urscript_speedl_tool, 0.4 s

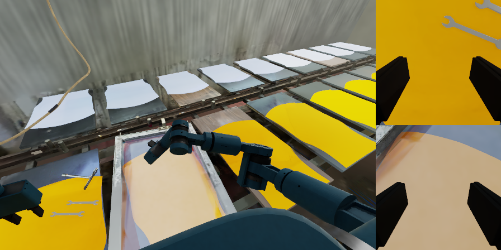R -161 597 492, -46 85 27, 56 4 83, 58. L -542 592 227, 0 100 0, 93 0 36, 58. Base. Head -20 40. Camera 698, 0 64 77, 100 0 0

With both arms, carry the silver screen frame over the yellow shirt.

speedl(in_tool([-0.247, 0.294, -0.108, -0.49, -0.35, 0.93]), a=5) # right
rq_move(54) # right
speedl(in_tool([0.000, 0.000, 0.000, 0.00, 0.00, 0.00]), a=5) # left
rq_move(49) # left
set_base([0.000, 0.000, 0.000])
set_head([0.00, 0.00])
